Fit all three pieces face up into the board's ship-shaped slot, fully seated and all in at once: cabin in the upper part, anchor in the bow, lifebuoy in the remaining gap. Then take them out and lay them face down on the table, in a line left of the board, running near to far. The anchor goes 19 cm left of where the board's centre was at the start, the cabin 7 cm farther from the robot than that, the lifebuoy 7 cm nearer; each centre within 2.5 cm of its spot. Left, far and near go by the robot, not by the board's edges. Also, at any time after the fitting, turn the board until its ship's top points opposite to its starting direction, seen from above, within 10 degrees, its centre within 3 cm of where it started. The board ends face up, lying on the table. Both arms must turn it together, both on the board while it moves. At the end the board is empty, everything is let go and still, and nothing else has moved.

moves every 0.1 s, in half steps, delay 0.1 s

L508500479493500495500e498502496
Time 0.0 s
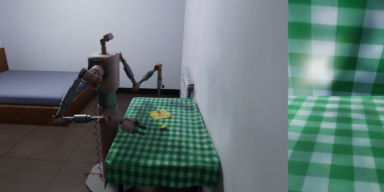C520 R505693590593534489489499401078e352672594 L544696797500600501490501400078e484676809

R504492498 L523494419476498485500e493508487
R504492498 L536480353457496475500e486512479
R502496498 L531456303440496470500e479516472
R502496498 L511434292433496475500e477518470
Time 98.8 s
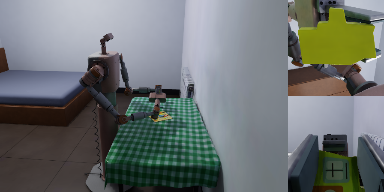C520 R536660724510476596599501489028e457681612 L535670727490467406503405532079e462688807

R500508516
R502506516
R502506518
R501502512 L500498500500500500495e502498514
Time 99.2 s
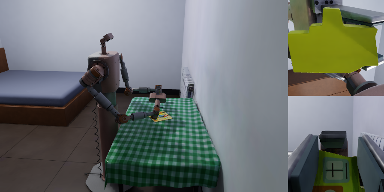C520 R537661727511475596599501489028e457681614 L535670727490467406503405532079e462687807

R500500504 L498500500500500500495e502498514
L498502500500502500492
L500500500500500500492
L500500500500500502492
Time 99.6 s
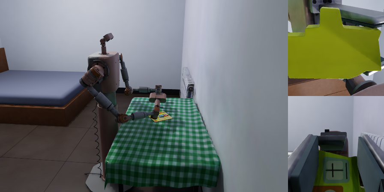C520 R537661728511475596599501489028e457681615 L535670726490467406503406533069e462687808

L500500500500500500492
L500500500500500500492
L500498500500500500492
L500498500500500500492
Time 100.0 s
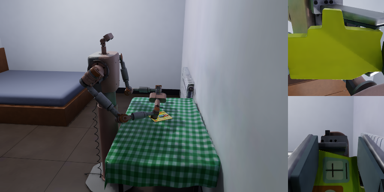C520 R537661728510475596599501489028e457681615 L535669726490467406503406533063e462687808

L500500500500500500495
L500500500500500500506
R500500500500500500514
R500500500500500500513
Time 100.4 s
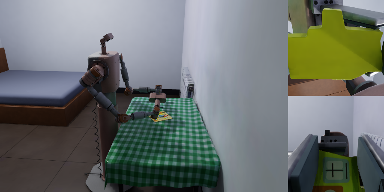C520 R537661728511475596599501489036e457681615 L535669726490467406503406533063e462687808

hold
hold
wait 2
R499496488 L504506504508500499500
R497494476 L507514507516500498500
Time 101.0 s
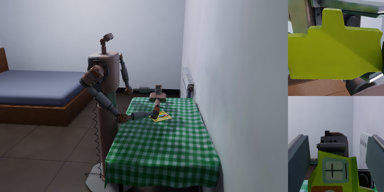C520 R537661727510475596599501490041e457681615 L536670727490469406504405531063e463687809

R500496482 L505510506512500499500
R500506484494506505505 L507510507514500498500
R502514480489510509505e486508449 L511516511520500498500
R499516476487512507500e486508443 L511520513524500495500
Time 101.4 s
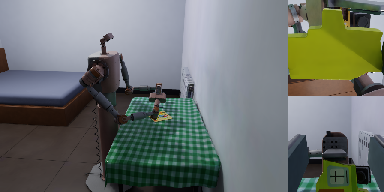C520 R537661723515479597599504486045e456682610 L537673728490480403503402520063e464686813

R498514484490508505500 L507514509516500496500
R499514490490508505500 L507514509518500496500
R503522492485512510500 L511520513524500497500
R501522492485512508500 L512520515526500497500
